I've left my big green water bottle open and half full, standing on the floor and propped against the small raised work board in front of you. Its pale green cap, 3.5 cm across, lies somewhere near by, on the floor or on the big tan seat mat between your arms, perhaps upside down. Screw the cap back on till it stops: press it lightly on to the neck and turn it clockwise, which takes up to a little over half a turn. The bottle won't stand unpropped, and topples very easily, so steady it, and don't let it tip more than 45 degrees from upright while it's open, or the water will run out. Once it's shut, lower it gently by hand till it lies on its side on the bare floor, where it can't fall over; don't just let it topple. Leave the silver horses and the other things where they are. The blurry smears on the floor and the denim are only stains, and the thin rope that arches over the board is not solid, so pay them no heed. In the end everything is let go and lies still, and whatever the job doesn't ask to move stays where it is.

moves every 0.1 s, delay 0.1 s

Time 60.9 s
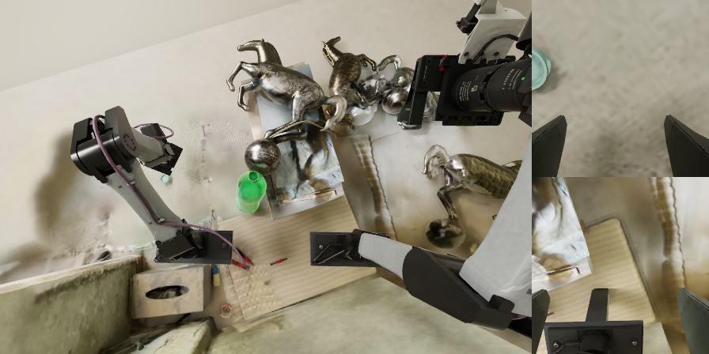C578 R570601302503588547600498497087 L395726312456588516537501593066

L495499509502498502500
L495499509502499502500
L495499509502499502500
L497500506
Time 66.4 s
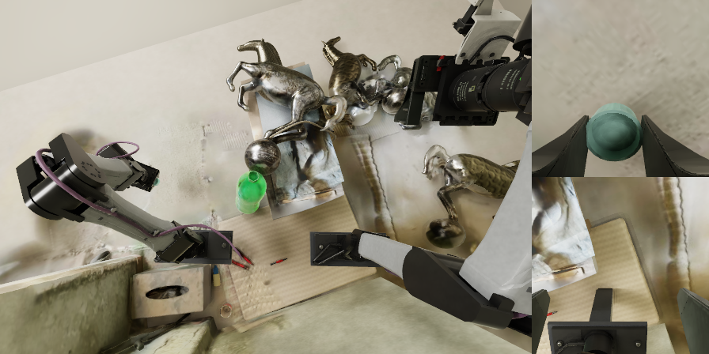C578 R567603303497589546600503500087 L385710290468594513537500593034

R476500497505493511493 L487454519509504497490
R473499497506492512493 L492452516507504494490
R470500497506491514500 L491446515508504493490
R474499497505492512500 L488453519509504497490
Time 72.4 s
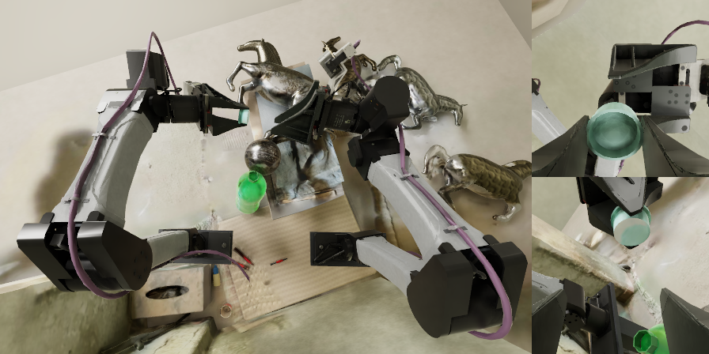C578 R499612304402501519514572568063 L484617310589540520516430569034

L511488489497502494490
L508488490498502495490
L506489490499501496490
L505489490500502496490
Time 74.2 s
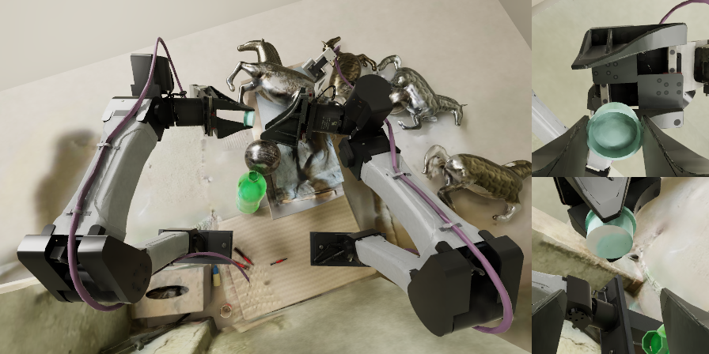C578 R492615302401506516515576564063 L487614308592535518513430571034

R487490512506504499500
R486491511505503500500
R489490511505503500500
R490490510505503500500
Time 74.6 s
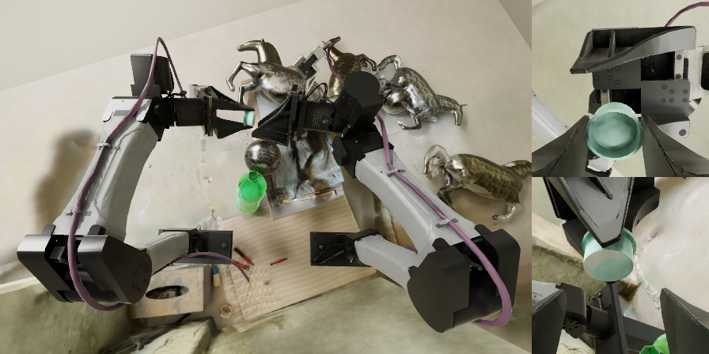C578 R488615303402507517516575565063 L487614308592535519513430571034

R490488510505503501500
R490489509505503501500
R490490509504503501500
R491488509505502501500
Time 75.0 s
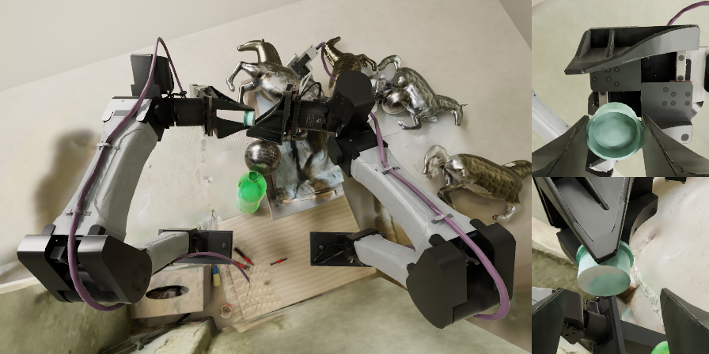C578 R486616304402508518517574565063 L487614308592535519513430571034

R494487509505502501500
R496487508505502501500
R497487507505502502500
R497488506504502501500
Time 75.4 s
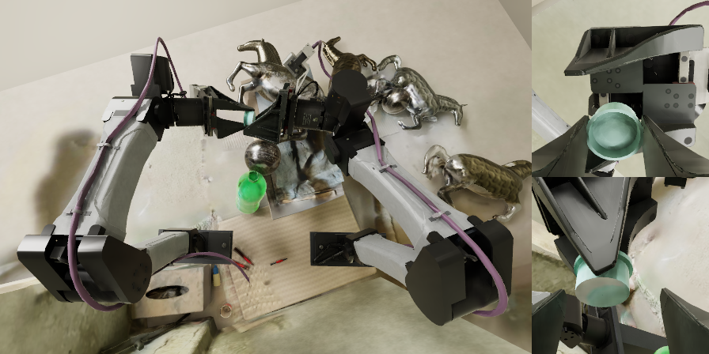C578 R484616304402508518518574565063 L487614308592535519513430571034

R498489506504502501500
R498489506504502501500
R498490505503501501500
R499493503
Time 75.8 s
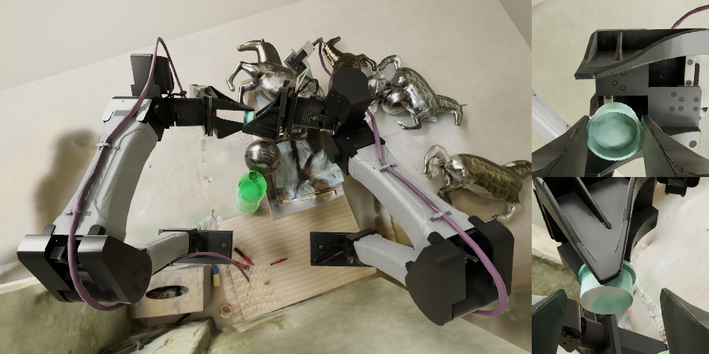C578 R484614305402507519518573566063 L487614308592535519513430571034

R500497501
hold
hold
R500500500500500500460
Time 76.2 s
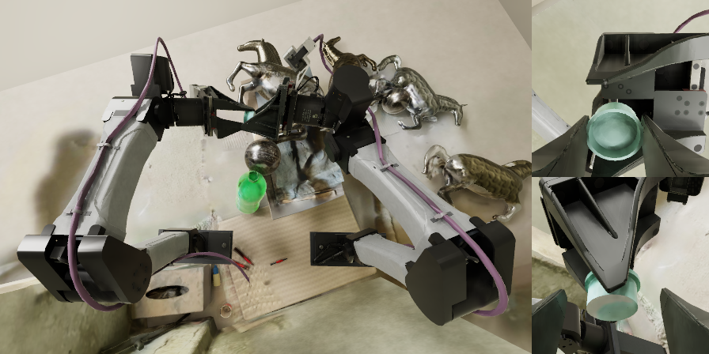C578 R484613306402506519518572567063 L487614308592535519513430571034

R500500500500500500460
R500500500500500500460
R500500499500500500467
R500500499500500500467
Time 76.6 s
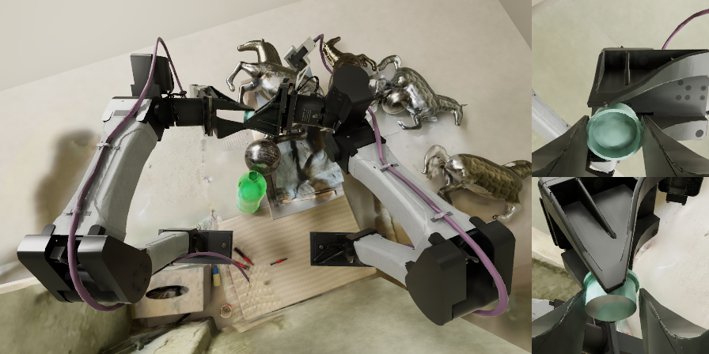C578 R484613306402506520518572567034 L487614308592535518513430571034

R500500499500500500467
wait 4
L500500500500500501523
L500500500500500501523
L500500500500500500519
hold
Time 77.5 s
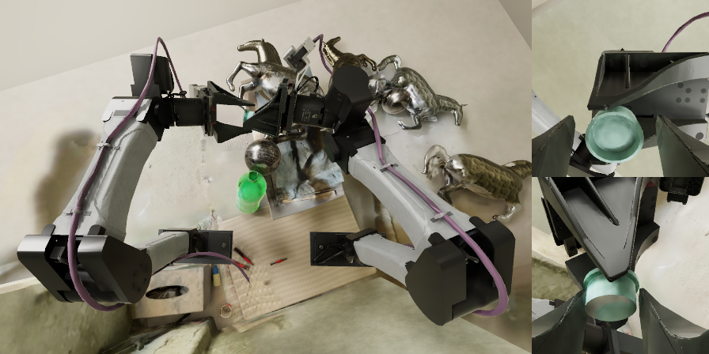C578 R484613306402506520518572567034 L487614308591536519513431571055

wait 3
L487493497
L473488494
L469483498505501499500
R502502496505495497490 L475497496505501498500
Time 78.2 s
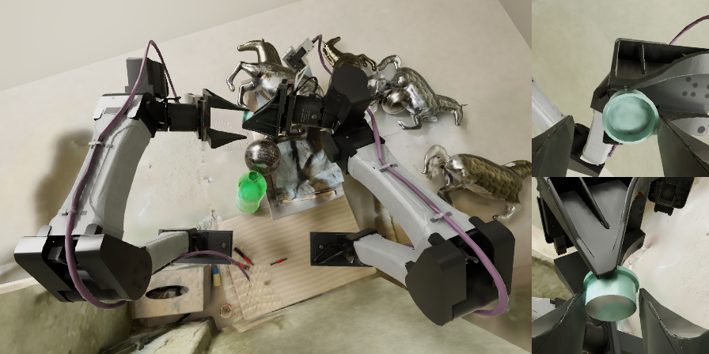C578 R483613306402506519518572567034 L482613304591538516512439578055

R503503492510489494490 L483513487498501497500
R502500493511489495490 L489514489497500497500
R502494493517486496490 L490522486492499496500
R504497491518484495490 L488526482487498495500
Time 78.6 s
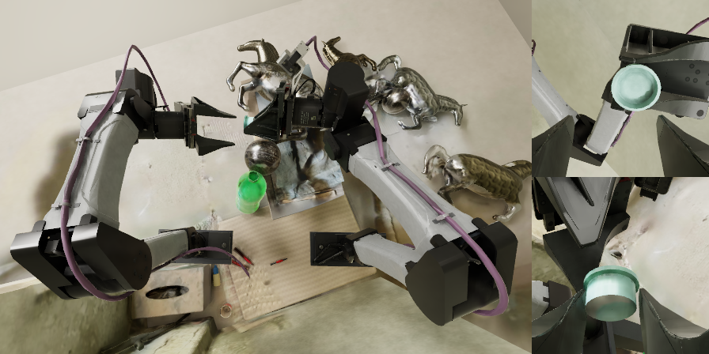C578 R484615303402512513518569571034 L477616300592537515511442581055

R503497493516486496490 L490521485488498495500
R503497494519484497490 L490523486489498495506
R503499493519483495490 L489525482487497495506
R502500496517485497490 L490521486489497496500
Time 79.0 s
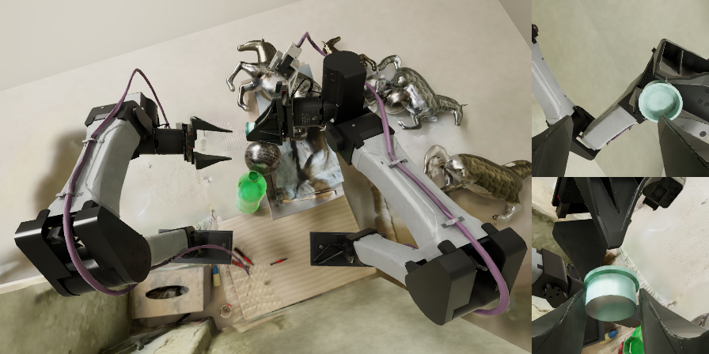C578 R485616299402519501513561578034 L474623294593536510507456590059

R501499497521484498490 L490523485488498496500
R501500494520482497490 L489526481485498496500
R499499497518484499490 L491524484488498497500
R498498499522483500490 L492527483488498498500
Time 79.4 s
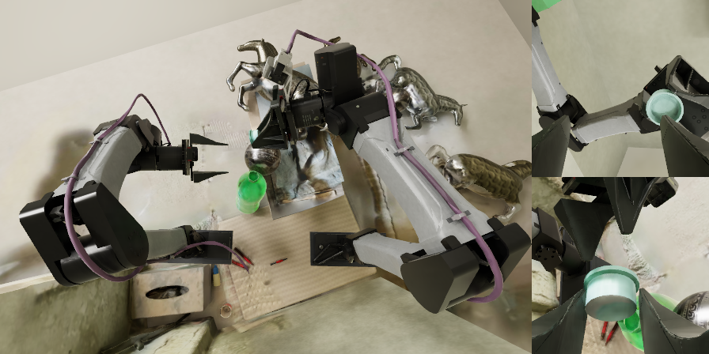C578 R487618296405528491507552585034 L471631288594532508501473596061

R498499495521481499490 L493530480485498498500
R497499498518484500490 L494526484486499498500
R497502501521483500490 L499530486485499498500
R499504497520482497490 L503535488484498497500
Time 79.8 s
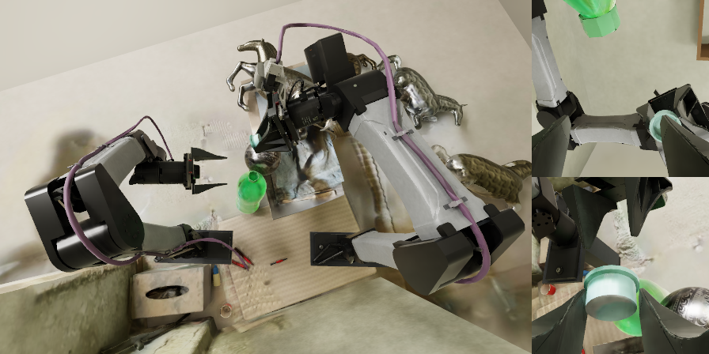C578 R488618293408535480495541591034 L470639283595530506498488599061

R497503500517486499490 L503527490485498498500
R497505502519485499490 L507527495481497497500
R499506498517484497490 L512531499479497497500
R497506499514487498490 L512524499479497496500
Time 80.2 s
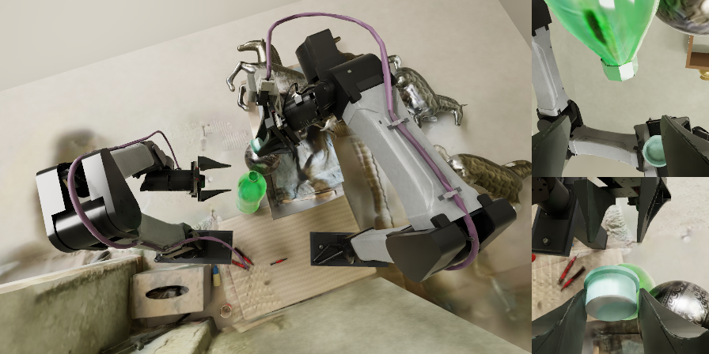C578 R489619291414543472483527595034 L471649280596529504497499600061

R497508500515486497490 L507509500483496496500
R499508496514484494490 L502501503491496498500
R499510495516482493490 L501501503494497498500
R499512496518481493490 L501501502496498498500
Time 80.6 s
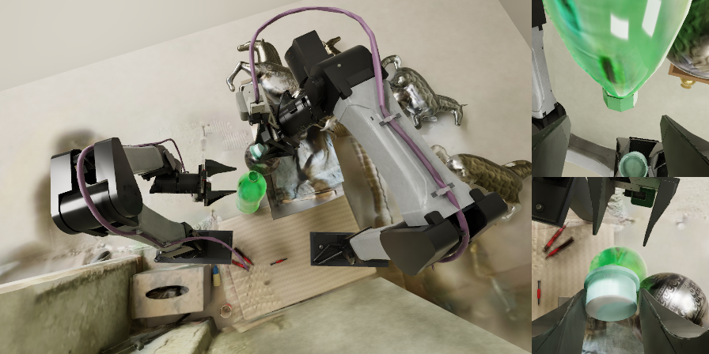C578 R489620288422553467470515594034 L473653279596527501495512599061

R500514497517480492490 L501500501497498498500
R500514497517480491490
R499516499517480491490
R499516498516481491490
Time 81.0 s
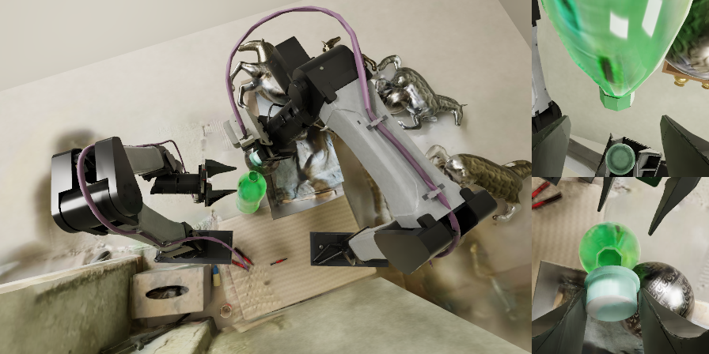C578 R489624286435567463452502588034 L474653280597526503494515599061

R499516499515481490490
R500517499515481489490
R500517501515481489490
R500518501515482489490
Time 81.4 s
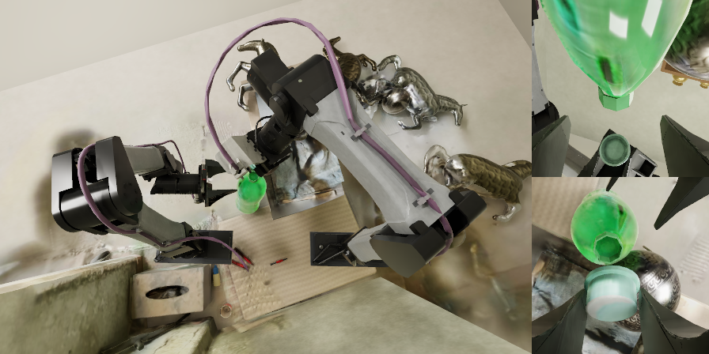C578 R489628284450579465435492575034 L474653280597525503493515599061

R500518502515482489490
R500519501515482488490
R500519502514483489490
R502520501511485489490
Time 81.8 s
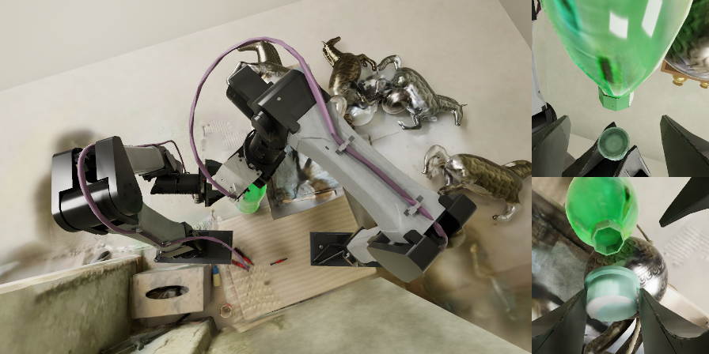C578 R488631284465589472421487559034 L474653280597525503493515599061

R503518501509487490490
R503517500508488490490
R502517499508488491490
R502517499509488491490
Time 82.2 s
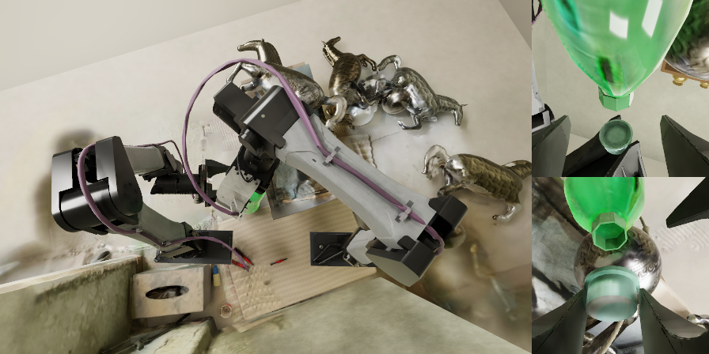C578 R488635284477595481411488544034 L474653280597525503493515599061

R503514499506492493490
R504509499502495495490
R503505499500498497490
R502504498
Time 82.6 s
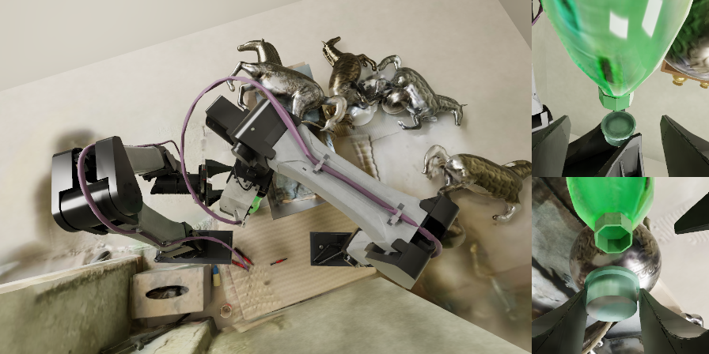C578 R488638284483597485408490538034 L474653280597525503493515599061

R501504497
R501504497
R501504497
R500504497
R500504498
R500503498
R500503499
R500503499
R500502499
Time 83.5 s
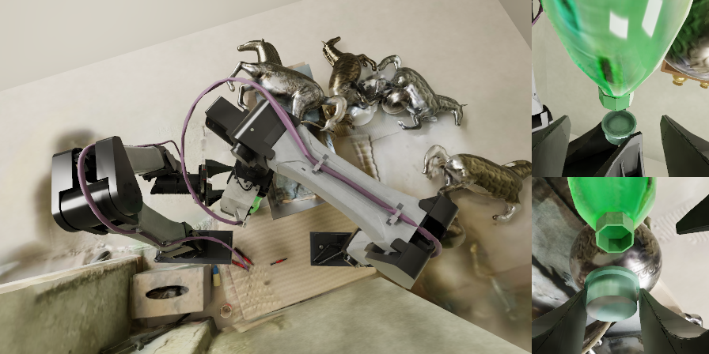C578 R488638284484598485407490537034 L474653280597525503493515599061

hold
hold
hold
hold
R499503499 L512503500500501500507
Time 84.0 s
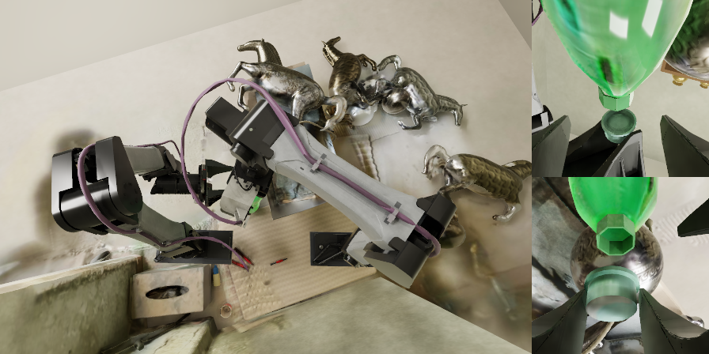C578 R488639284484598484407491537034 L474653280597525503493515599061

R498506498 L522505500500501500507
R498506498 L523500501496499498500
R497506498 L520494504492496497500
R496506499 L517493506491495497500
